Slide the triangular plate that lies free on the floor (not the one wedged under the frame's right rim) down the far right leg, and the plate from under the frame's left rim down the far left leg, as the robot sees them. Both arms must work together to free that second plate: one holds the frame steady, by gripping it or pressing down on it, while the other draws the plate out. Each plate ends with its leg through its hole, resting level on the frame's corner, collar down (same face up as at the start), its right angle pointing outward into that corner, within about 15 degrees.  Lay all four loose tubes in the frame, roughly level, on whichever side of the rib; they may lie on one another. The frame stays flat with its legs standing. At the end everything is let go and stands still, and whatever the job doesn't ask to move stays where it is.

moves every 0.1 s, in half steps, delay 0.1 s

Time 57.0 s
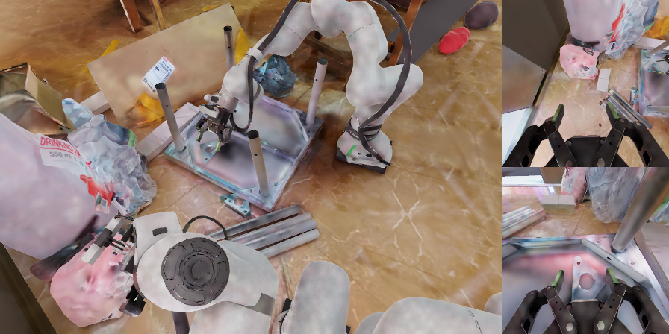C558 R452748430459555427414502550086e568649506 L445658286455587521540499592085e589617241

R490520507
R490518507
R490516507
R491514504
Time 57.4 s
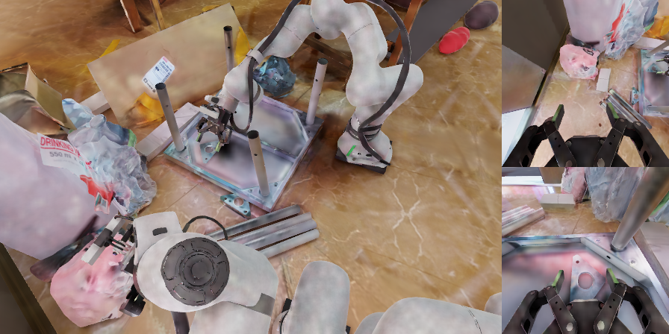C558 R451750431458554427414501551086e568651507 L445658286455587521540499592085e589617241

R494512502
R494508499
R496504498
R498502497
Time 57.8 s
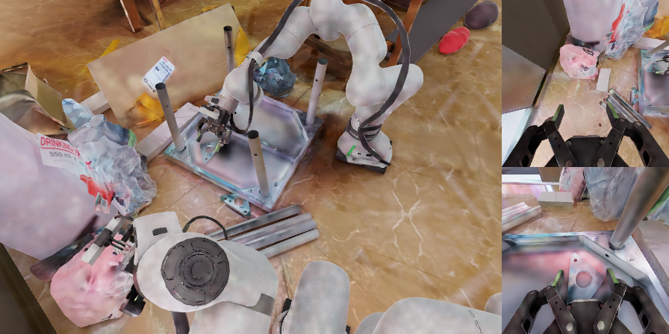C558 R451751432457554428414500551086e568652507 L445658286455587521540499592085e589617241

hold
hold
hold
hold
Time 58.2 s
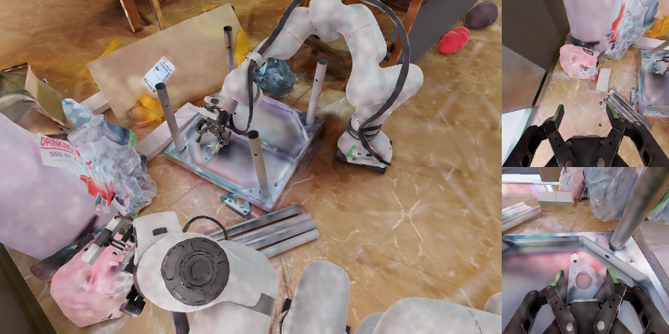C558 R450751431457555428414500551086e568652507 L445658286455587521540499592085e589617241

hold
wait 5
R501504502
R501510502500498500500
R499512503
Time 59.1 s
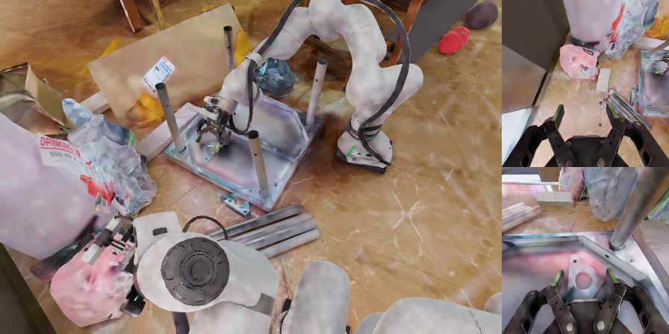C558 R450752431457555428414500552086e567653507 L445658286455587521540499592085e589617241

R498514501500496500500
R499514498
R499512496
R500510493
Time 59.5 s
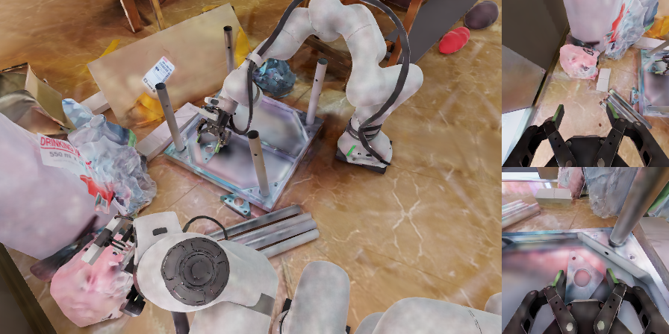C558 R450754432457556429414500552086e567653507 L445658286455587521540499592085e589617241

R500510493
R500510493
R500510493
R500508493497496502500
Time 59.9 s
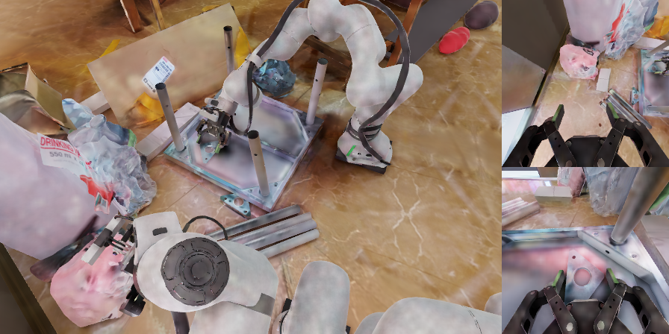C558 R451755432458556429414500551086e566653506 L445658286455587521540499592085e589617241

R497506492497496502500
R497504492495496503500
R497504492495496503500
R499504491495496503500
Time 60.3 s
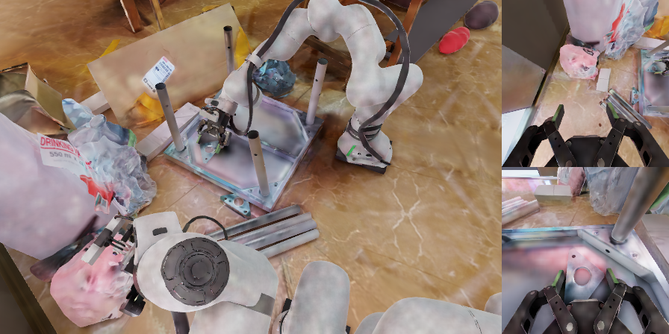C558 R451755432458557429414500551086e566653506 L445658286455587521540499592085e589617241

R497504492495496503500
R497504492
R498502497
hold
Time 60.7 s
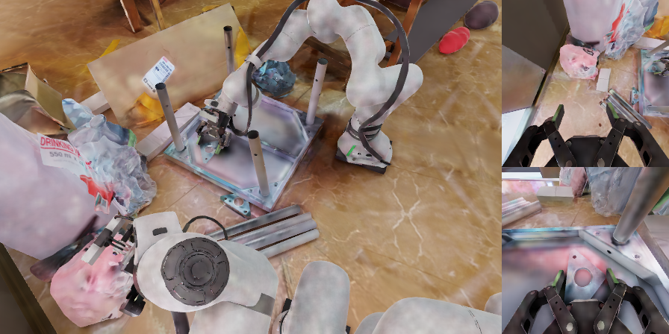C558 R451756431459555428413501550086e566655507 L445658286455587521540499592085e589617241

hold
R501496502
R501496502
R503496501
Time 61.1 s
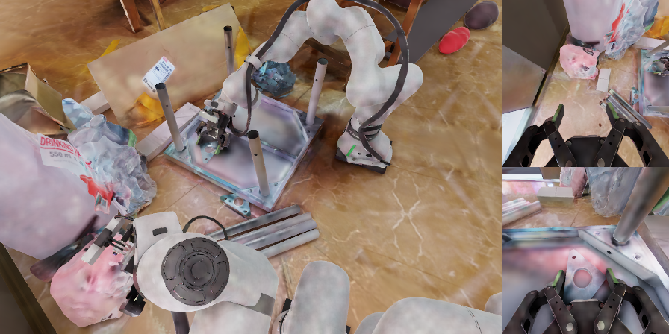C558 R450756431458554427413500550086e566656507 L445658286455587521540499592085e589617241

R503496501
R503496501
R503496501
R503496501
R503496501
R503496501
R503496501
R503496501
R503498501
R504498502
R504498502
R504498499
R504500499
R503500498
R503502498
R503504498
R503506501
R501508502
R501510502
R501512502
R501512502
R501514502
R500516500
R500518500
R500518500
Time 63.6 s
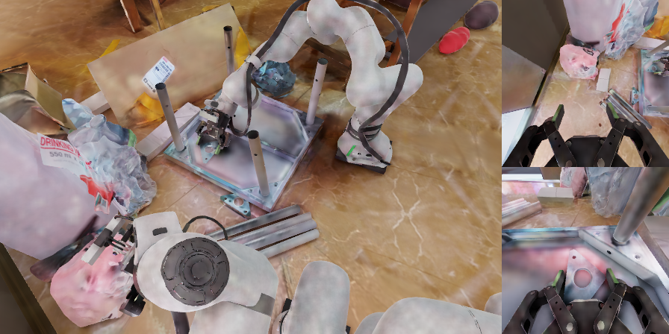C558 R450756431458554427413500550086e566656507 L445658286455587521540499592085e589617241

R499516498
R497516499
R497516499
R497516499
R497514499
R497514499
R500500500
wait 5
R500498500500500500494
R500498500500500500494
R500498500500500500490
R499500503500500500495
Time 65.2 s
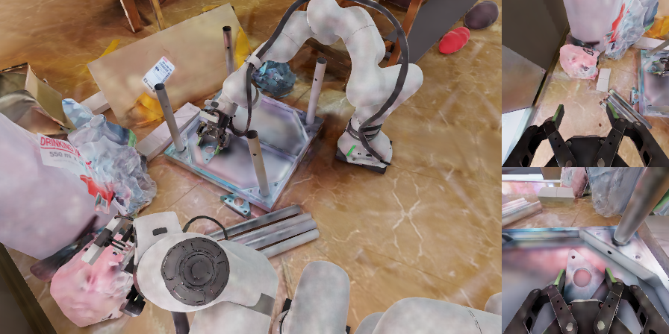C558 R451756431459554427413501549081e566656507 L445658286455587521540499592085e589617241

R499500503500500500460
R499500503500500500460
R499500503500500500460
hold
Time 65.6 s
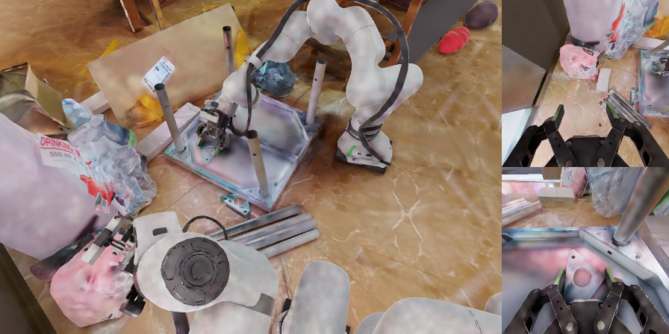C558 R451756431459554427413501549081e566656507 L445658286455587521540499592085e589617241

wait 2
R499490503
R499478506
R500462507502502499490
R500446510
R500426514505502497490
R504410517505504494490
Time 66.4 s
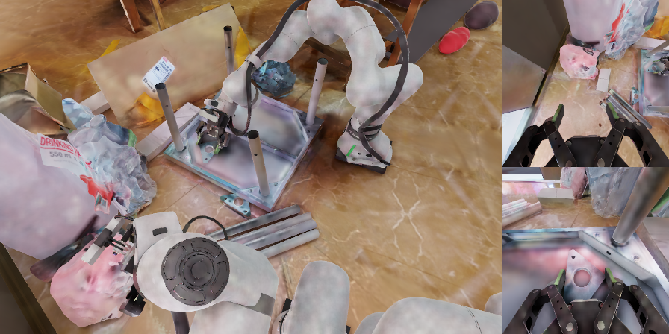C558 R450755432458554427413500550081e567655507 L445658286455587521540499592085e589617241

R508396516511506488490
R514388517516508484490
R517396518521512478490
R518404519526514475490
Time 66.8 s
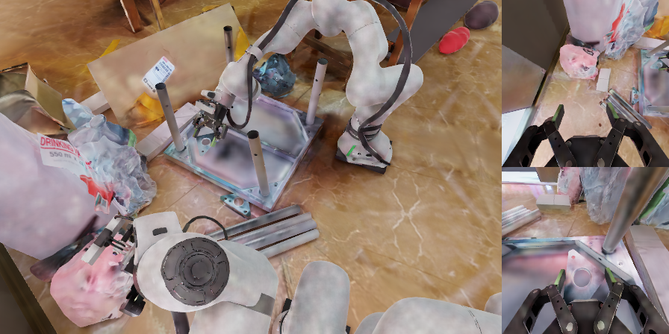C558 R448744434457558430415500552081e568645504 L445658286455587521540499592085e589617241

R519420521527518472490
R515430522530520473490
R509430528530522473490
R506428537528526474490
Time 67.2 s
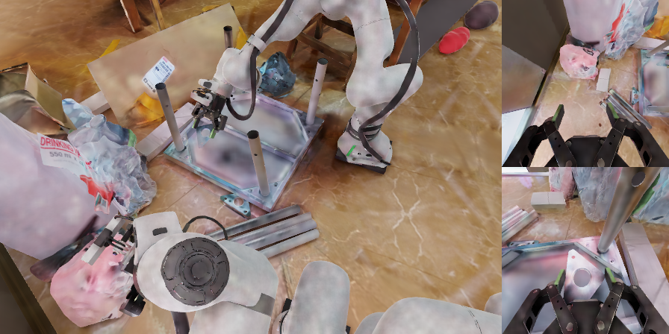C558 R449734437459569440419503558081e569627495 L445658286455587521540499592085e589617241

R503414551525528476490
R503402558523530477490
R502394564517530479490
R501388565514530481490
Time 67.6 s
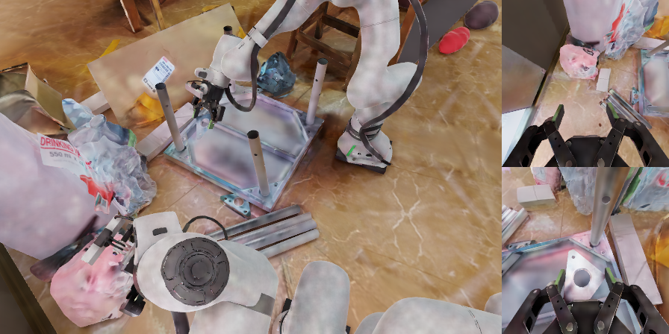C558 R449725444462579452426505568081e571613482 L445658286455587521540499592085e589617241

R495384564510528486490
R492382563507526488490
R493382561503526491490
R494384562500526493490
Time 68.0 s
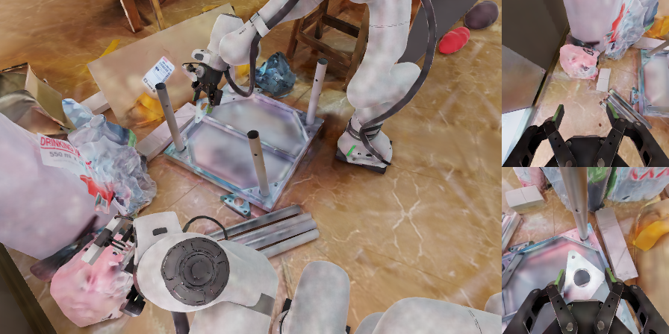C558 R449712454463585462435506576081e576604471 L445658286455587521540499592085e589617241

R495384561498524494490
R495384561497524495490
R497384560497524495490
R498382557495522496490
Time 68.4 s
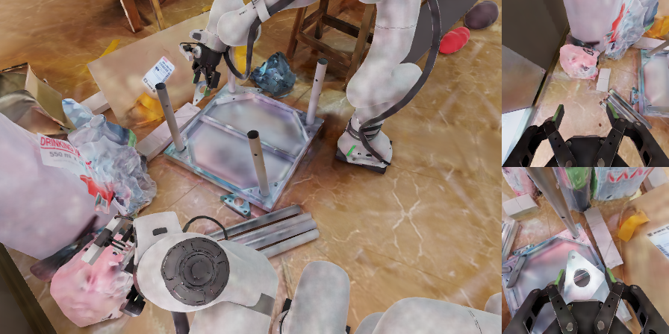C558 R449700465463586467444508583081e581599465 L445658286455587521540499592085e589617241

R500382558496522498490
R503384558496522498490
R506386559497522499490
R510388558497522499490
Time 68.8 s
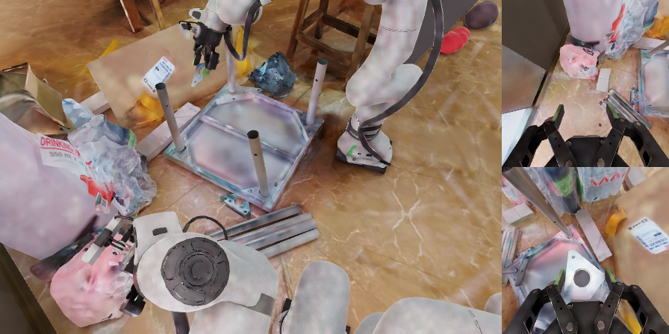C558 R450687476462587470452509587081e584597462 L445658286455587521540499592085e589617241

R516390559497520502490
R520392561498520504490
R525396562499518506490
R531400564499518506490
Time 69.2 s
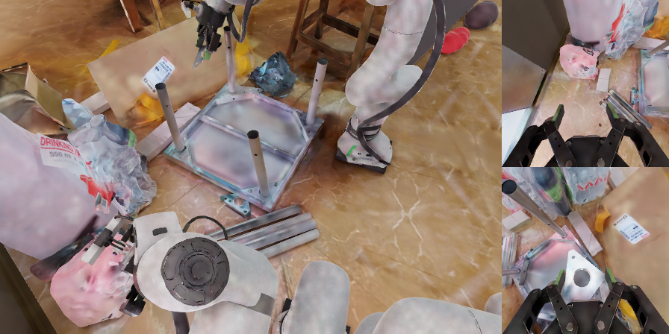C558 R452676488459587474461509591081e587595459 L445658286455587521540499592085e589617241

R536406560500516507490
R539412558501514509490
R530430537501508509490
R535438537504506509490
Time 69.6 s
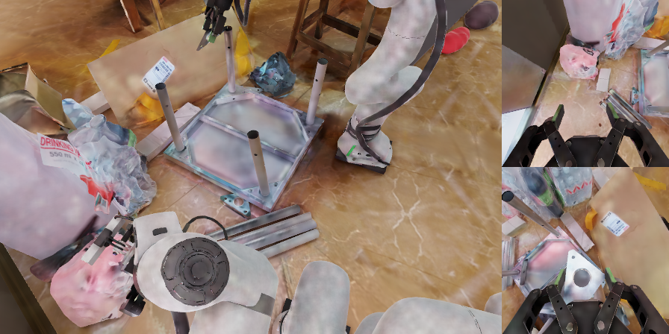C558 R458667500456587478468508595081e590593455 L445658286455587521540499592085e589617241

R536444536505504511490
R528452524504504509490
R534460525504504509490
R532468519503504508490
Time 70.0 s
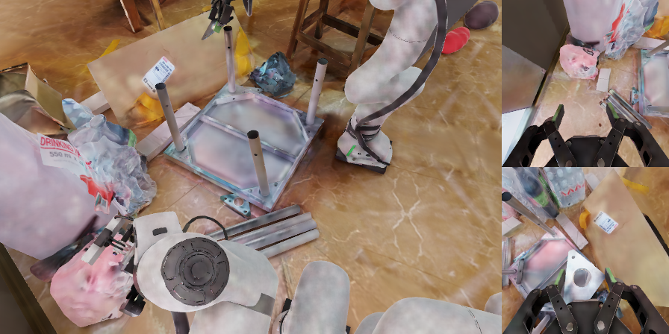C558 R463662507453586481471505596081e592592451 L445658286455587521540499592085e589617241

R530472516503504508490
R528478513503504508490
R523482509503502508490
R519484504503502508490
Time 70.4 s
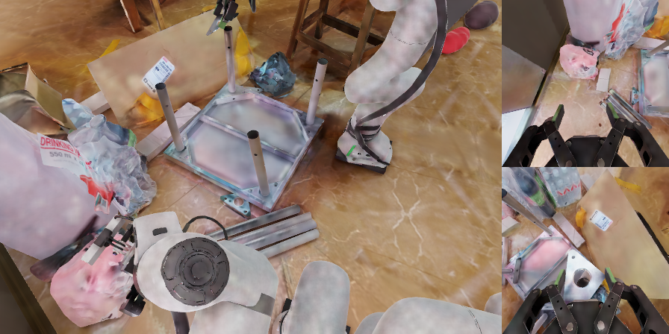C558 R467662512451585483473503596081e593592449 L445658286455587521540499592085e589617241

R516484502503502508490
R508482497503502508490
R505482497503502508490
R502486496503502508490
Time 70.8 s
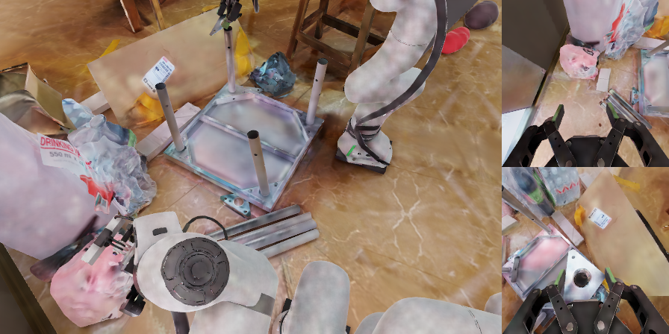C558 R469663514451585483473503596081e593592449 L445658286455587521540499592085e589617241

R503488498503502508490
R502488499504502509490
R501484497504502509490
R498480494503502508490
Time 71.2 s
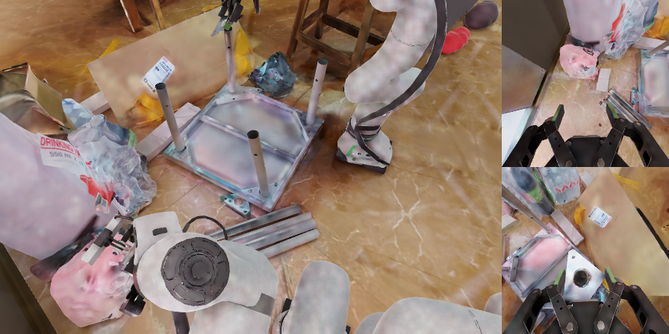C558 R470665515450585483473503596081e593592449 L445658286455587521540499592085e589617241

R497476492504502507490
R494474492504502507490
R494474492504502507490
R494474492503502508490
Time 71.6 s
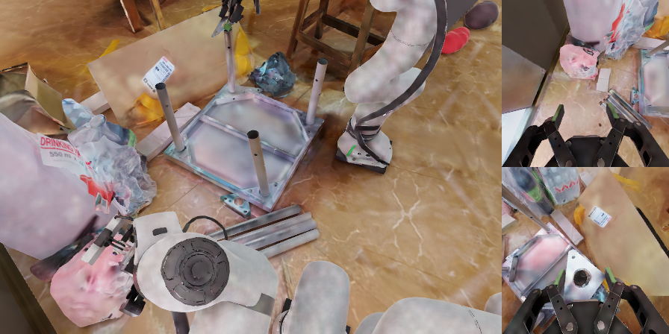C558 R471665515450585483473503596081e593592448 L445658286455587521540499592085e589617241

R497478492503502505490
R501486494
R501494497
hold
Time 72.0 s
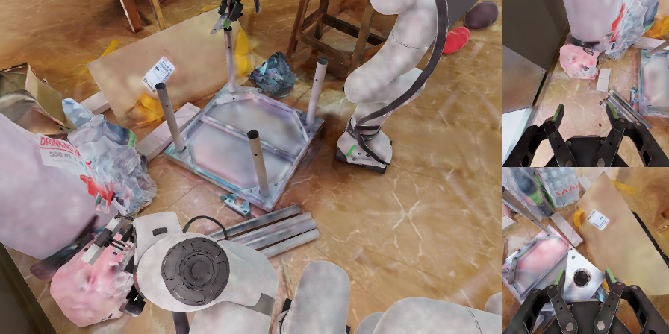C558 R470662514448584485473500596081e594591445 L445658286455587521540499592085e589617241

hold
R497502502
R496502501
R496500501
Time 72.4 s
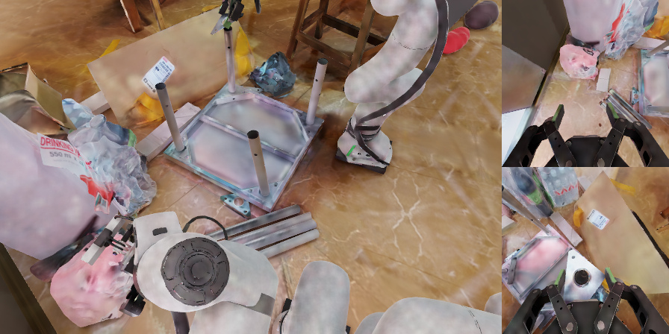C558 R471662514448584486474500597081e594591444 L445658286455587521540499592085e589617241

R494500499
R494500499
R496500501
R496500501
R497500502
R496500501
R496500501
R496498501
R496498501
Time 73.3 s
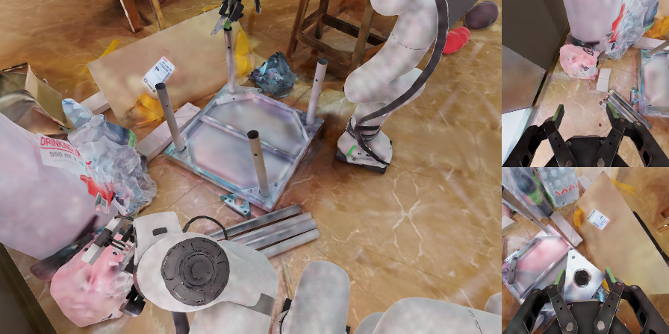C558 R471662514448584485474500596081e594591445 L445658286455587521540499592085e589617241

R496496501
R496496501
R498496501
hold
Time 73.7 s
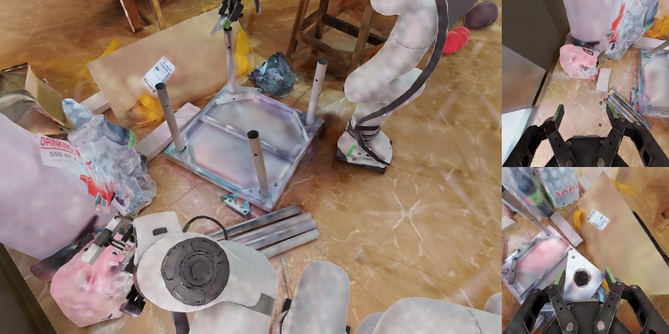C558 R470662514448584485474501596081e594591445 L445658286455587521540499592085e589617241

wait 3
R498510497500502500490
R494518495502502499490
R493522493
R496526493502504496490
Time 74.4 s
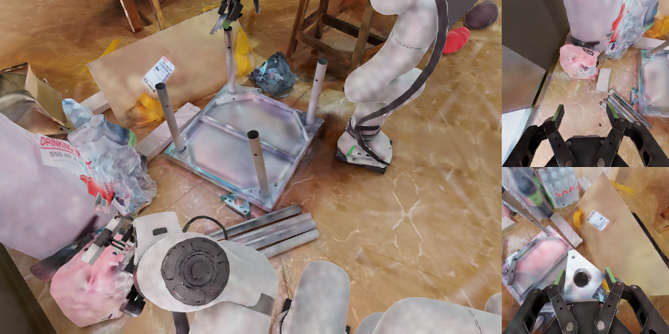C558 R469662514447584485473500596081e593591445 L445658286455587521540499592085e589617241

R501530494502504496490
R505530497502504496490
R509530499502504496490
R511530498502504496490
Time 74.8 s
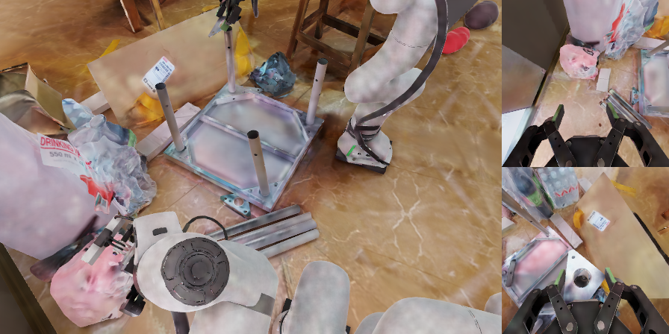C558 R468665514447583485474500596081e593591447 L445658286455587521540499592085e589617241

R511528498502504496490
R509522496
R507518496
R507514496
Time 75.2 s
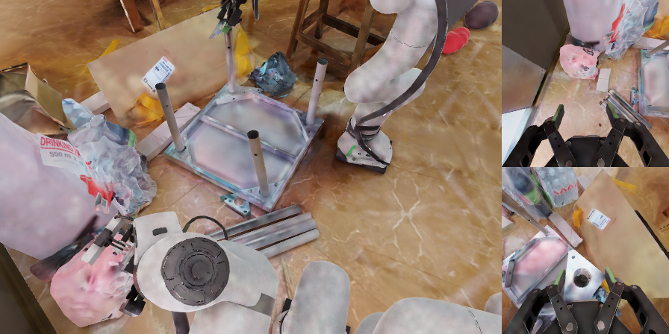C558 R469667514447584485475501597081e593591447 L445658286455587521540499592085e589617241

R505512497
R505512497
R505512497
R505510494
R504506495
R505502497
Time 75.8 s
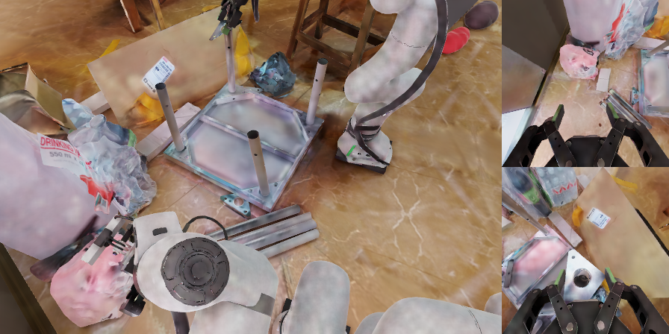C558 R469668514447584486475501597081e593591447 L445658286455587521540499592085e589617241

R504500499
R506498501
R507498503
R506498501
R506498501
R506498501
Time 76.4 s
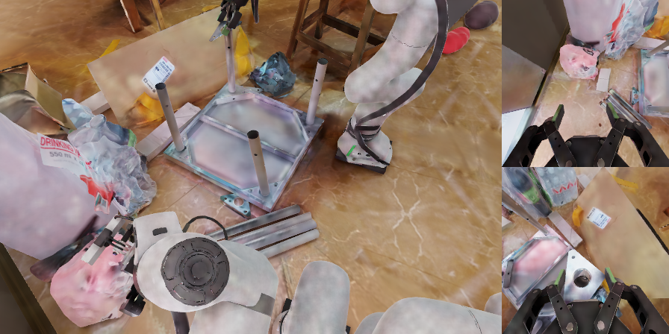C558 R469669513447584486475500597081e593591447 L445658286455587521540499592085e589617241

R506498501
R504500499
hold
hold
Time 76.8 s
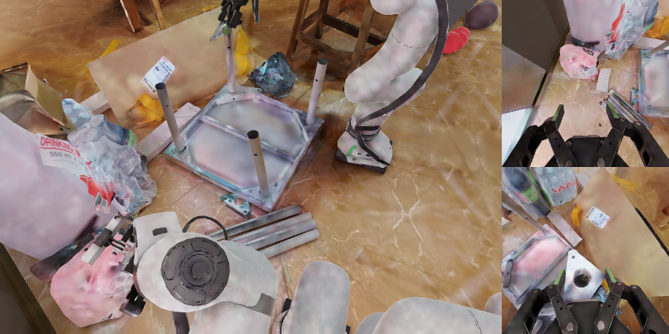C558 R469668513448584487476500597081e593591446 L445658286455587521540499592085e589617241

hold
R506500501
R509500503
R512500504
R516500502
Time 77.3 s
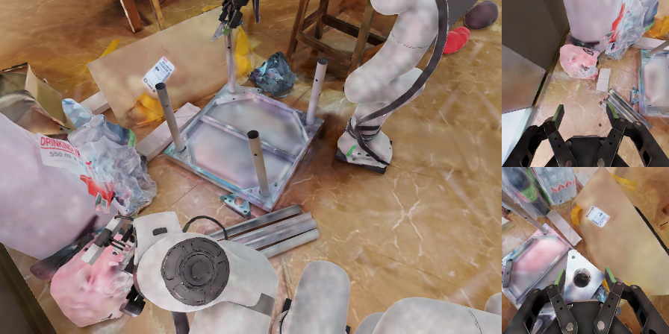C558 R470669514448585488476500597081e593591445 L445658286455587521540499592085e589617241

R516498499
R518500498
R514502495
R509504496
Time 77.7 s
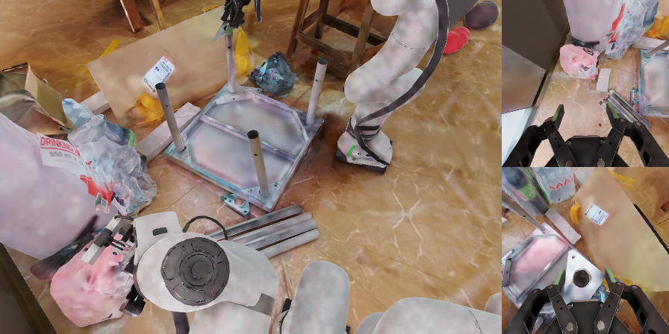C558 R472669515449585489477499597081e594591444 L445658286455587521540499592085e589617241

R504506495
R505508497
R503506498
R503504498
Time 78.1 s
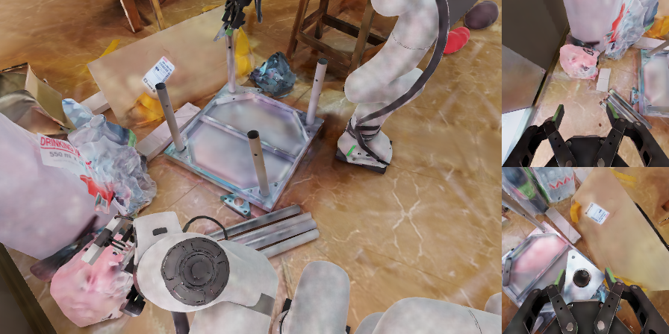C558 R473670514449585489477500597081e594591444 L445658286455587521540499592085e589617241

hold
hold
hold
hold
hold
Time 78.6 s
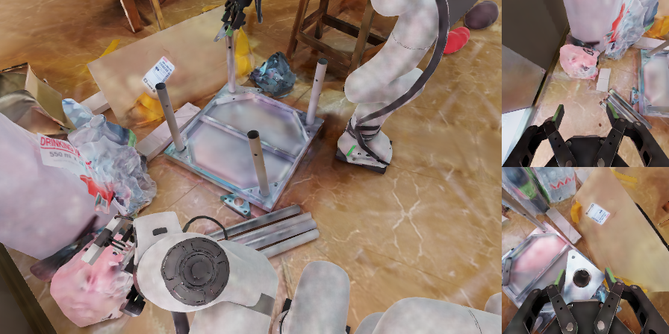C558 R473670514449585488476500597081e594591444 L445658286455587521540499592085e589617241

R502500499497498507490
R500500500496498512490
R500500500495500521490
R500498500494500526490
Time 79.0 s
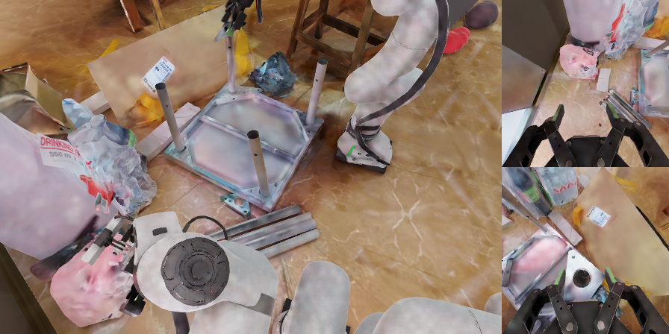C558 R472670514445582485475501597081e594591444 L445658286455587521540499592085e589617241

R500498500494502531490
R498498501494502531490
R497500499494504531490
R496500498494504531490
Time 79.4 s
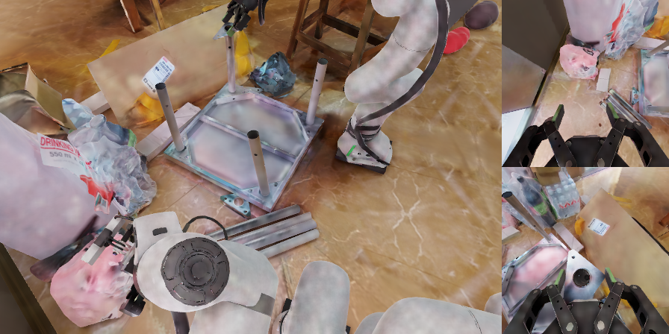C558 R473670514432571481474501597081e595591443 L445658286455587521540499592085e589617241

R496500498495504528490
R496500498494502526490
R495504496495502518490
R494510495497500509490
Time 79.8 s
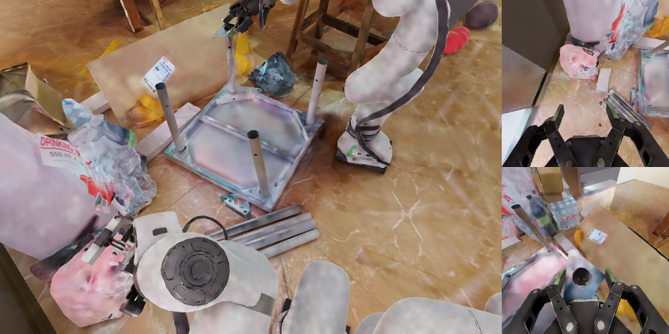C558 R472670515421558480475500597081e595591442 L445658286455587521540499592085e589617241

R491510494
R491508494
R491506497
R491504497
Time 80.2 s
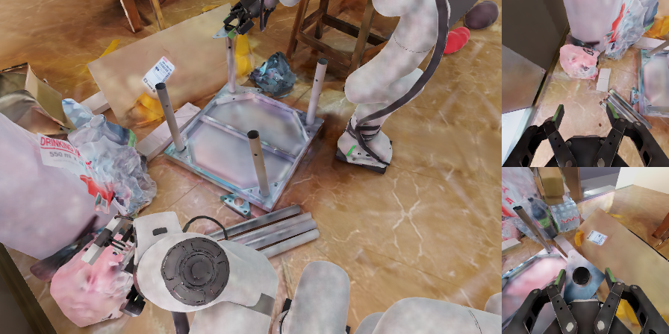C558 R473671514420556480475499597081e595591442 L445658286455587521540499592085e589617241

R491504497
R491504497
R491504497
R492504498
R493504500
R493504500
R494502502
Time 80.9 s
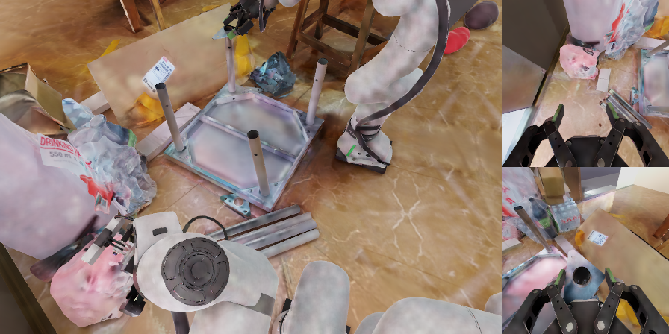C558 R472671514420556479475500597081e595591443 L445658286455587521540499592085e589617241

R494500502
R495498503
R497494502
R497494502
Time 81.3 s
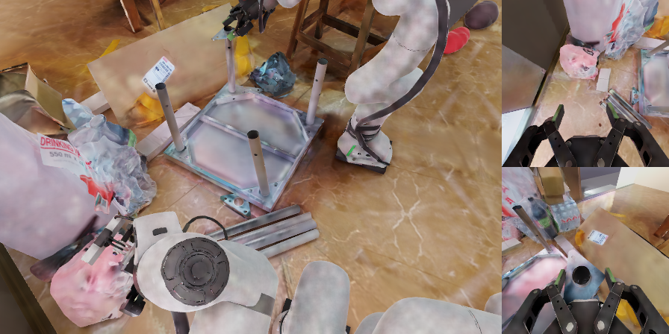C558 R472672514420556479475500597081e595591443 L445658286455587521540499592085e589617241

R497494502
R497494502
R497496502
hold
hold
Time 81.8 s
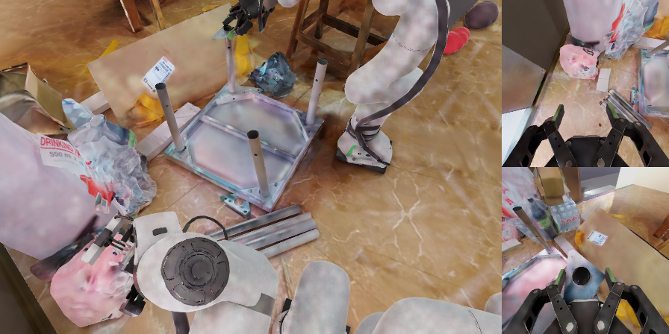C558 R472671514420556479475500597081e595591444 L445658286455587521540499592085e589617241

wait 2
R500512500
R500522500
R498536501
R498546501
R499552498
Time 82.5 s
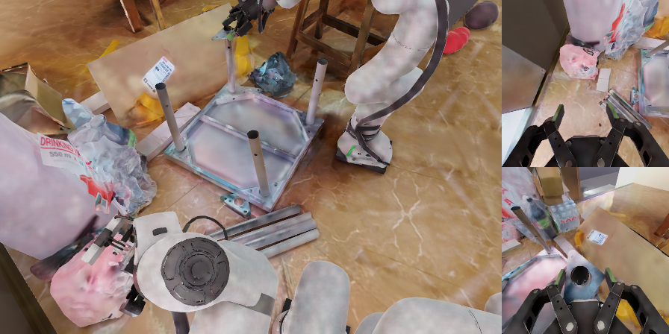C558 R471674514420556479476502597081e595591446 L445658286455587521540499592085e589617241

R499554498
R501556497
R503556498
R503554498
